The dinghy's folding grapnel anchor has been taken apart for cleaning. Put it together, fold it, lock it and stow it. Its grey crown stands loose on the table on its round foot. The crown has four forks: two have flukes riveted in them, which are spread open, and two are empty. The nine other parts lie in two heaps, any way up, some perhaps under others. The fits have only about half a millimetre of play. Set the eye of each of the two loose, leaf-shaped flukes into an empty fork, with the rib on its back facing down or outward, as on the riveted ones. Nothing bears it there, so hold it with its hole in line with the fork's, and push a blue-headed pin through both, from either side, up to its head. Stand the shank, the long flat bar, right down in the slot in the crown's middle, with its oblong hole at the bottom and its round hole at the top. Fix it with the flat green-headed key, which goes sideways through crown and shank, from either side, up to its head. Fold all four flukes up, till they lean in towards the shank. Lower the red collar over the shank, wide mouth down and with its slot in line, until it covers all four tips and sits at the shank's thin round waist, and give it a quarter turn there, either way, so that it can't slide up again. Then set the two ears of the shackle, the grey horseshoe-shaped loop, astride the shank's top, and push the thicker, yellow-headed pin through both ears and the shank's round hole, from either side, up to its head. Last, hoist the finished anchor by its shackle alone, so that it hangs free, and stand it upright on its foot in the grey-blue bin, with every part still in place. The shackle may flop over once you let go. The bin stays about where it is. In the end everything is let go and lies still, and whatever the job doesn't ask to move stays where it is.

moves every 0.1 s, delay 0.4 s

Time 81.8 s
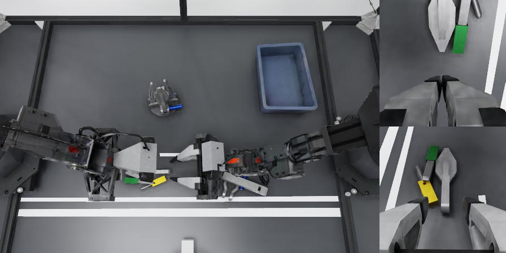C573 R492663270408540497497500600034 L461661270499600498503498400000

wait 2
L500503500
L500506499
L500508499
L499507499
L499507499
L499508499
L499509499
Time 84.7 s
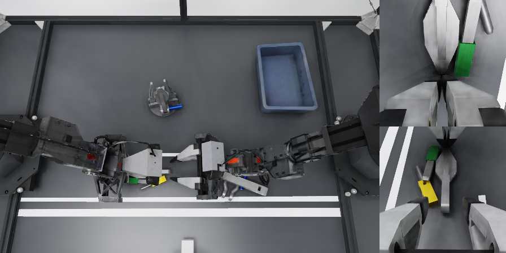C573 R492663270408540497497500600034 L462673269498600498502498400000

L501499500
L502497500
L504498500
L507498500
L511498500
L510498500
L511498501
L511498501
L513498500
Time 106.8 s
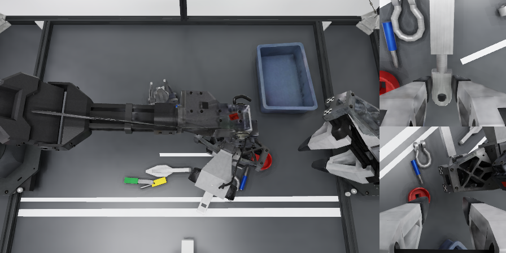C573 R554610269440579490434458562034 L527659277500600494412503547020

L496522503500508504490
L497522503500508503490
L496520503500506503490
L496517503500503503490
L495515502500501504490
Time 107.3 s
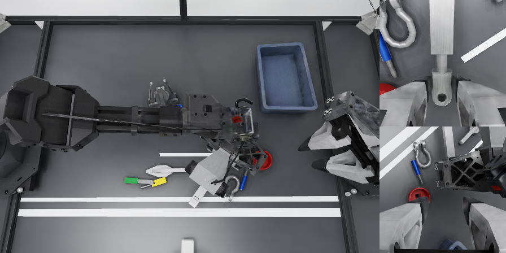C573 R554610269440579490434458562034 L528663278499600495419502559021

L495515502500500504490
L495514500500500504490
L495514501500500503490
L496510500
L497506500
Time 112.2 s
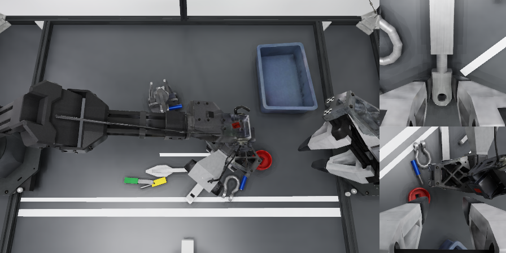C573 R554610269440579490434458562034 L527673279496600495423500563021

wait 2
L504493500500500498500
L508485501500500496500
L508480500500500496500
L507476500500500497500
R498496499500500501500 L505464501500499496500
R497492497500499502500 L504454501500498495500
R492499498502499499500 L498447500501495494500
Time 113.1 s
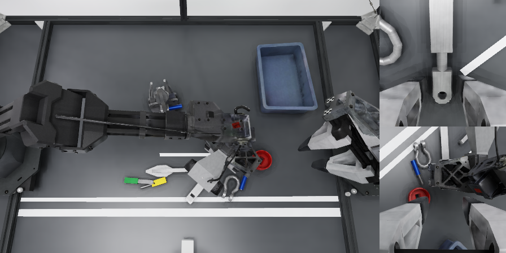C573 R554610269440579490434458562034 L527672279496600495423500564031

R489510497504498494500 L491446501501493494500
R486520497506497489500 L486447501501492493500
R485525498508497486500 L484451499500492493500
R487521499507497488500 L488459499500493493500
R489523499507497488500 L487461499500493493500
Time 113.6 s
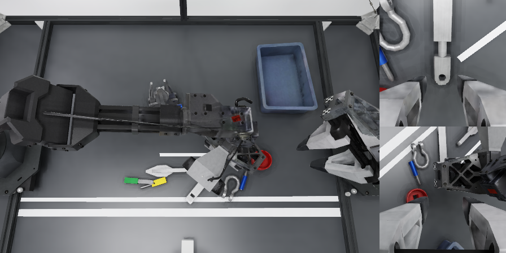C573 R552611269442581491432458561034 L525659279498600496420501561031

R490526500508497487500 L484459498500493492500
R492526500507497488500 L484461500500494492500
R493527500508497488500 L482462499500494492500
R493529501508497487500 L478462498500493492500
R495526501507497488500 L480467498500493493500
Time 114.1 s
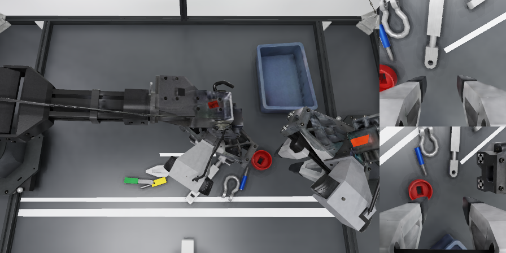C573 R547622269458591498424466555034 L519645279505600496415507552031

R494528501508496488500 L482471498500494493500
R493532500510495486500 L481475499500494494500
R495523500508496490500 L487481499500496495500
R497524500507496489500 L494488498500498497500
R496527501508495488500 L498495498
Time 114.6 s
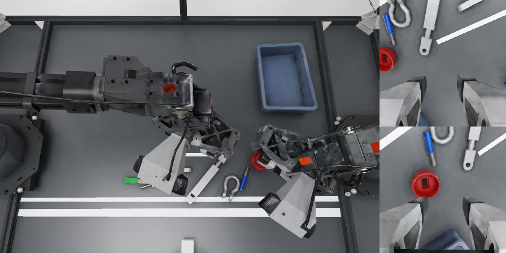C573 R544635270477597507416476549034 L511631279515599497411515543031

R497522501507496490500 L500496498
R499520501507496491500 L500497497
R499518501507496493500 L500497498
R499517500506496493500 L500497497
R500513501505496494500 L501498498
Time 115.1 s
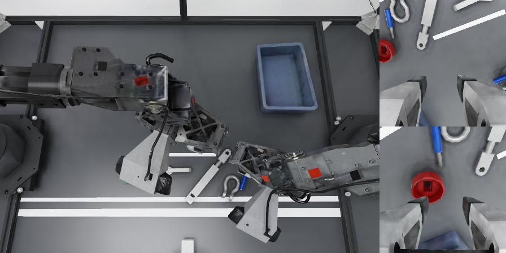C573 R542649270495598518410488542034 L507626279519598498410518539031

R501508501504498496500
R501505500503498497500
R501504500503498497500
R500504501503498497500
R500504501503497497500
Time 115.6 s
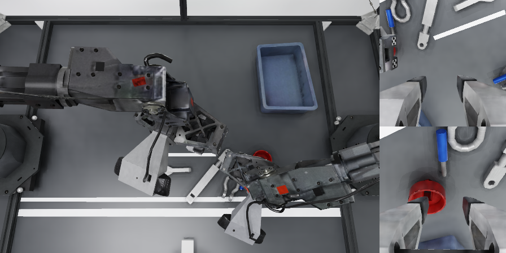C573 R542659271506596526407495537034 L507626279519598498410518539031

R500503501503498498500
R501503500503498498500
R501500500502498498500
R501498500
R500495500
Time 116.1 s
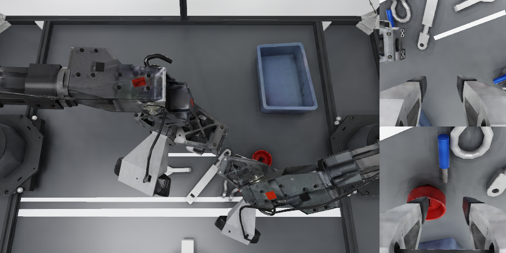C573 R542663271510595530407499536034 L507626279519598498410518539031

R500495500
R501495500
R501495500
R500495500
R500495500
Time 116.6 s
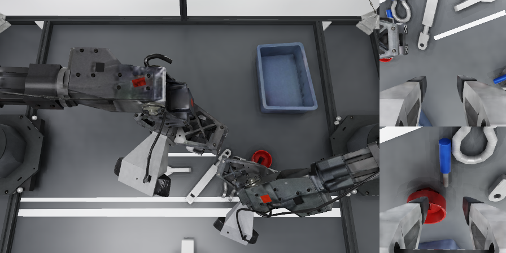C573 R542664271512594532406500535034 L507626279519598498410518539031

R499496500
R500498500
hold
hold
hold
hold
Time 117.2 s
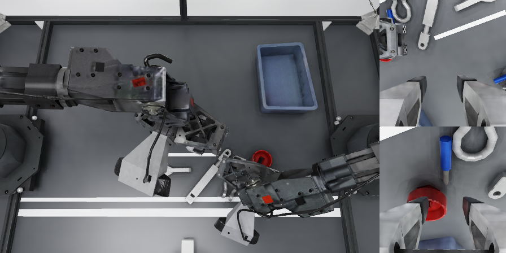C573 R542663271512594532406500534034 L507625279519598498410519539031

hold
R505506502500500499484
R508513504500499498484
R508519506500500498491
R506522509
R504517508
R504516507
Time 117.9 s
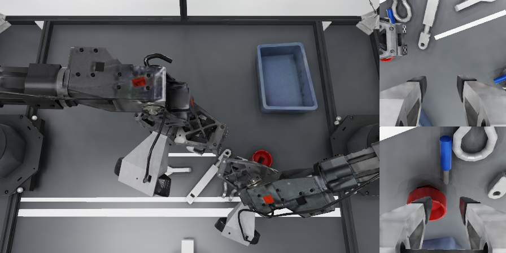C573 R542664271511594532406500534023 L507625279519598498410519539031

R505516506
R505514505
R505513505
R505513506
R506511506
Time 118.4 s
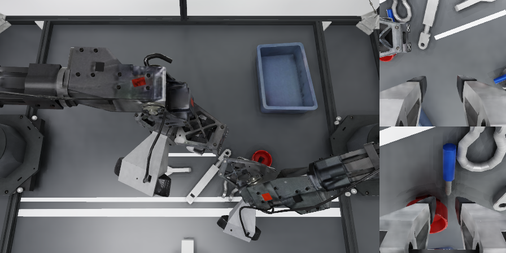C573 R543669272511594532405500532019 L507625279519598498410519539031

R502507504
R501505501501501499500
R497503499500501500500
R496502498
R497503499
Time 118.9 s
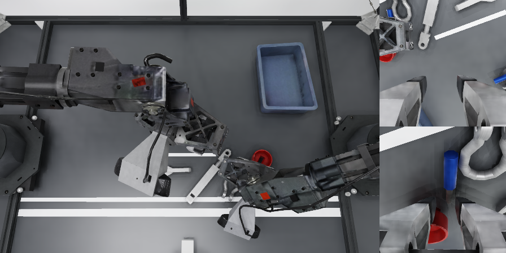C573 R543672273511594532405500532019 L507625279519598498410519539031

R499503500
R501504500
R500504501
R501504501
R501503500
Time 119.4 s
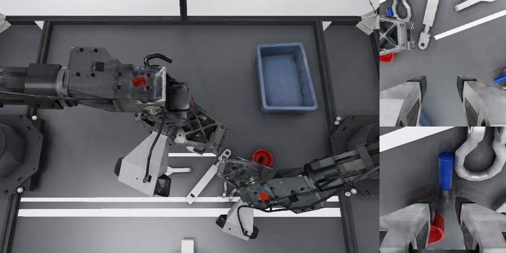C573 R542672273510594532405499532019 L507625279519598498410519539031

hold
hold
hold
hold
hold
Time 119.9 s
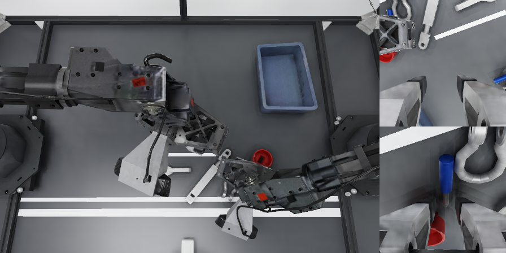C573 R542673273511594532405500532019 L507625279519598498410519539031

hold
R499500500500500501482
R500501500500500501482
R500500501500500501494
hold
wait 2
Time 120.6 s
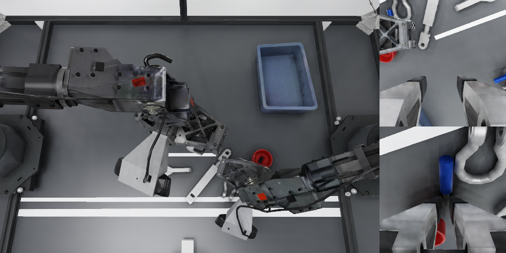C573 R542673272511594532406500533006 L507625279519598498410519539031

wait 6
R501496500
R501491500
R501480499
R501471499
R499468499
R497470500
R497480499
R497488499
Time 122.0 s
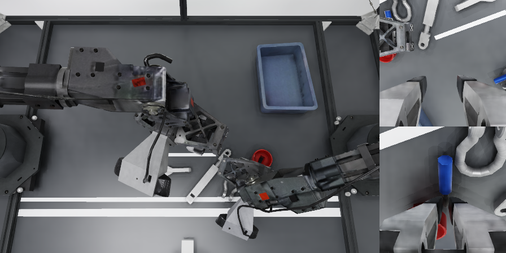C573 R543670273511594532406500534005 L507625279519598498410519539031

R498493499
R497495499
R497495499
R498495499
R498496498
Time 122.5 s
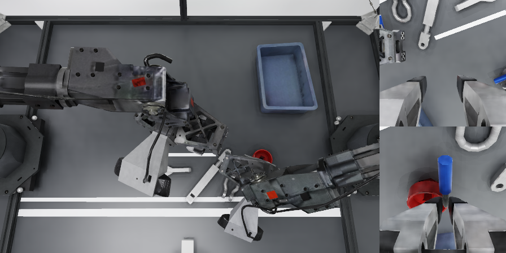C573 R543662273512594532406500534005 L507625279519598498410519539031

R499498499
R499499499
hold
hold
R493501510 L493495500500499498500
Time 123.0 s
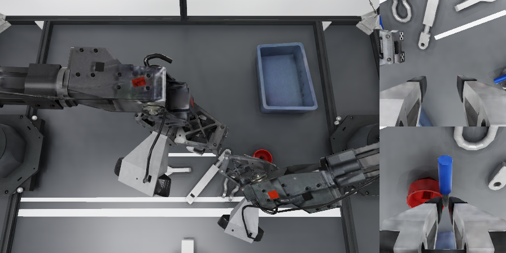C573 R543661273511594532406499533005 L507625279519598498410519539031

R487502519 L487489501499497497500
R483505530 L478484501499495496500
R482509537 L474481502499494495500
R485508531 L478485503499494496500
R487509532 L481489503499495496500
R486509534 L482493503499495497500
R489509530500501498496 L485495503500496498500
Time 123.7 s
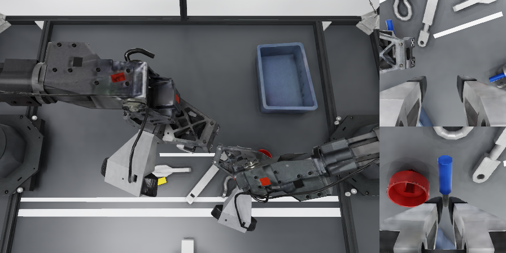C573 R538661279509595531405498532005 L503621279523597498409523536031

R490509534 L491499503
R491510536 L495503503
R492509533 L497504503
R495509533 L498504502
R496509528501500498496 L498504502
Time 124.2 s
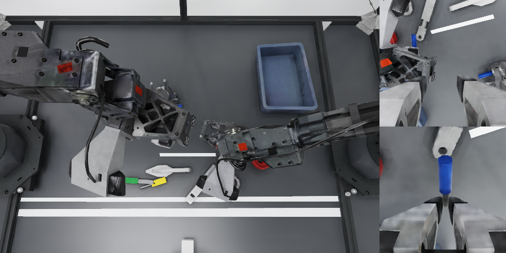C573 R531662292510595531406499533005 L496615279529596498409528530031

R496508526 L498504503
R497507522 L498502502
R499506516 L499501502
R500507512
R500507511
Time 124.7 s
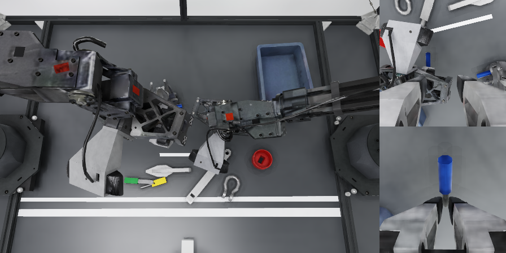C573 R527665307511594531406499534005 L495616279529596499409528530031

R500506511
R501505511
R501506510
R500506509
R501506509
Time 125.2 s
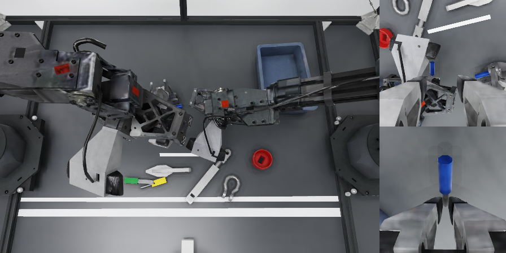C573 R526666313511594532406499534005 L495616279529596499409528529031

R501505506
R501505503
R501504501
R502505501
R501504500
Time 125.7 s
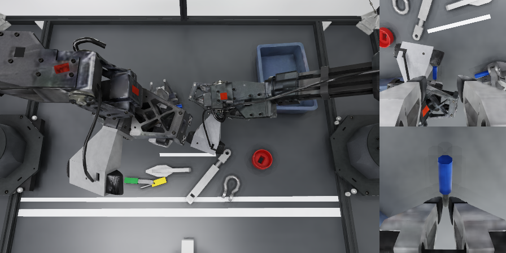C573 R526666316511594532406499534005 L495616279529596499409528529031

R501504500
R501502500
hold
hold
hold
hold
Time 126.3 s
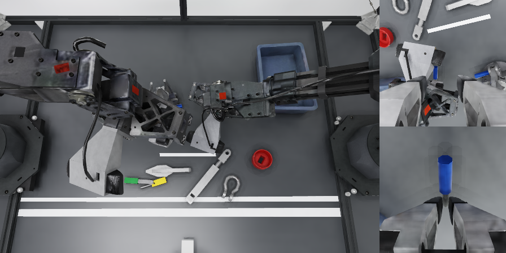C573 R526667316512594532406500534005 L495616279529596499409528529031

R501504500
R501507500
R501506500
R502508500
R503510500501501499496
R503508500
R504509499
R504509499
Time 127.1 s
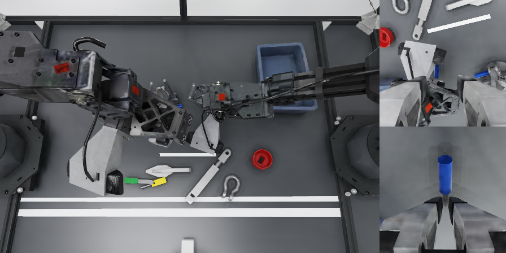C573 R526669316511594532406500533005 L495616279529596499409528529031

R504509499
R504506499
R503504499
R504503499
R503502499
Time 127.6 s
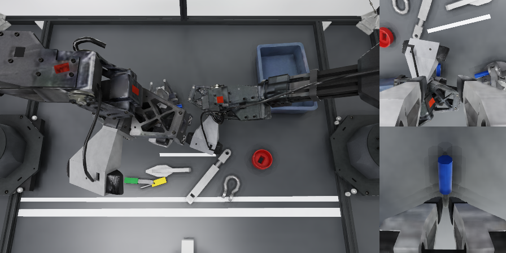C573 R526671317511594533406500533005 L495616279529596499409528529031

R504502499
R504502500
R502501499
hold
hold
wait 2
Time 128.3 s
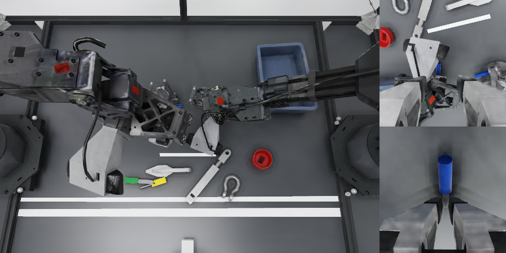C573 R526673317512594533406500534005 L495616279529596499409528529031

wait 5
R500500499500500500514 L504506494497497498500
R500500500500500500512 L508512489495494497500
R500499500500500500508 L512520485492488495500
L514527483490485495500
L514531483489484495500
L514532485489483496500
L512532486489483496500
L511532487489483496500
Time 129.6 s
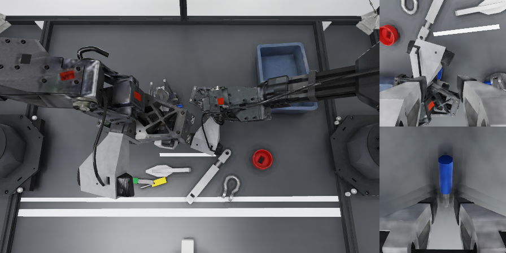C573 R527673317512594533406500534016 L497619277534594496407534516031

L509531487489483496500
L509530488488483495500
L507529488488483496500
L506528488488483496500
L503527488488484496500
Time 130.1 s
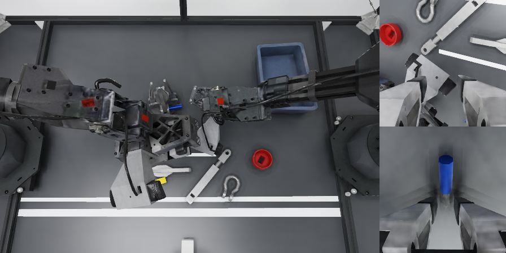C573 R527673317512594533406500534016 L503632272544589492411542480031

L503527489488484496500
L501526490488483497500
L500525492488483496500
L498525493488484496500
L498525494488484496500
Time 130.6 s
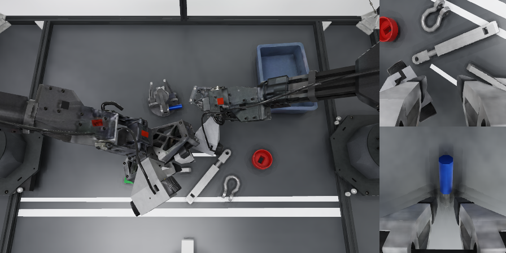C573 R527673317512594533406500534016 L505641269553584489423542452031

R499497499 L497523495488483496500
R499492499 L495522496488483496500
R498486497 L494521497488484496500
R497477497 L495520498488484495500
R494475496 L492520500488484496500
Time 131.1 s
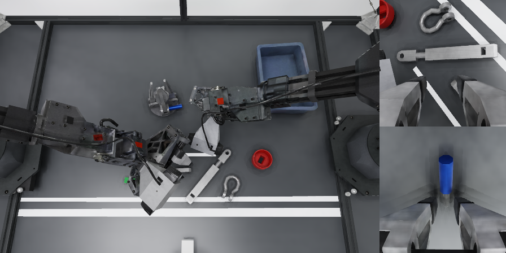C573 R527673317512594533406500534016 L505650267562578490446533423031

R494476496 L490520500488484496500
R495484498 L488519502488485496500
R496490499 L488518502489486496500
R496494500 L491513500493491497500
R496495500 L492511500495493497500
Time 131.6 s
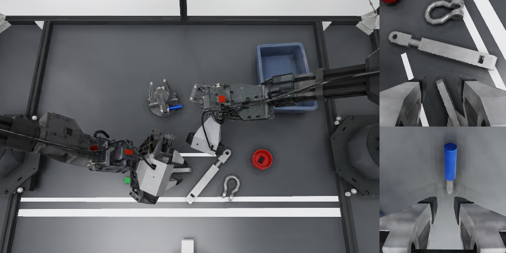C573 R527667316514594533406502535016 L503656268570571494470521407031

R495494500 L491512500495493498500
R496495500 L491511501495493498500
R497496500 L491511501495494499500
R498498499 L491510501496494498500
L491510501496494498500
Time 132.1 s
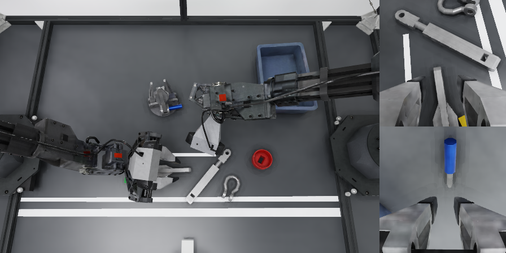C573 R527665315513594533406501535016 L499660270576565498491507401031

L492510500496495499500
L494508499498498500500
L495507498
L496506498
L497506497
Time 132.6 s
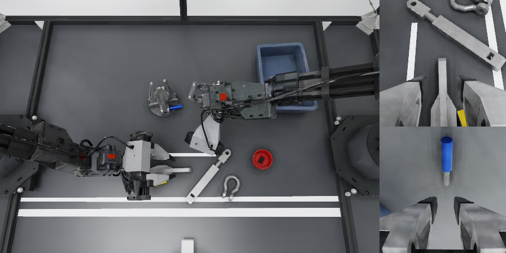C573 R526664315512594533406500534016 L497662272578562502503499400031

L497506497
L498505498
L498503499
hold
hold
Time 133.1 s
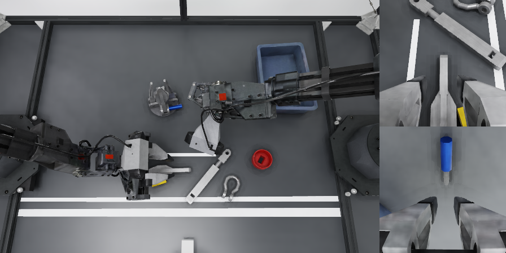C573 R526664315512594533406500534016 L496663271578562502504498400031

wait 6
L506502498500500499500
L513502498500501497500
L516506501500500497500
L517509504
L513505505
L512503505
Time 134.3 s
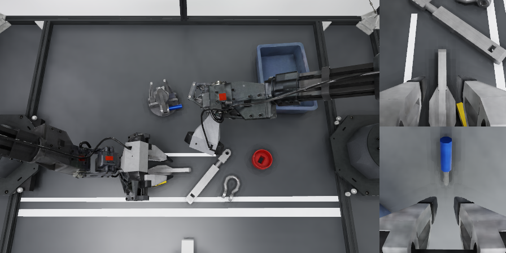C573 R526664315512594533406500534016 L496665271578563501503499400031

L512504505
L510502504
L511500504500498498500
L511499505500498498500
L507499503
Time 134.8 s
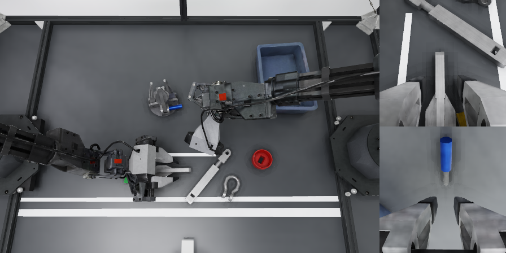C573 R526664315512594533406500534016 L499669271578562501502499400031

L503499502
L501499501500499500500
L498501501
L497501501
L498501501
